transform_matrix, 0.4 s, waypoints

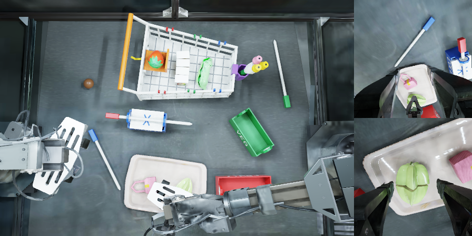R -99 -14 43, 0 1 -100, 45 89 0, 61. L 3 220 170, 0 0 -100, 92 -39 0, 40. Camera 0 1 862, 14 -1 -99, 0 -100 1
right matrix: -0.893 0.450 -0.001 -0.099 0.450 0.893 0.006 -0.014 0.004 0.005 -1.000 0.043; gripper: 0.061
left matrix: 0.394 0.919 0.004 0.003 0.919 -0.394 0.001 0.220 0.003 0.003 -1.000 0.170; gripper: 0.040

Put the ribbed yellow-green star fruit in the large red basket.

right matrix: -0.886 0.463 0.004 -0.099 0.463 0.886 -0.009 -0.018 -0.008 -0.006 -1.000 0.028
left matrix: 0.399 0.917 0.008 0.003 0.917 -0.399 0.003 0.219 0.005 0.006 -1.000 0.170
